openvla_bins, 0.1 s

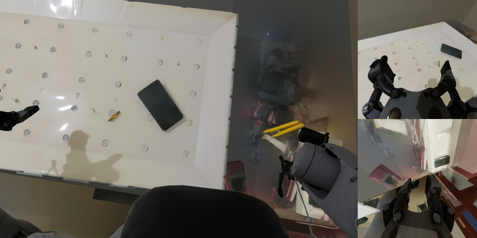R 351 172 688, 26 29 92, 87 35 -35, 36. L -403 -65 585, 48 -72 49, 87 47 -15, 121. Camera 879, 0 -27 -96

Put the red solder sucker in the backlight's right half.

133 133 137 128 128 128 73 128 128 128 128 128 128 255
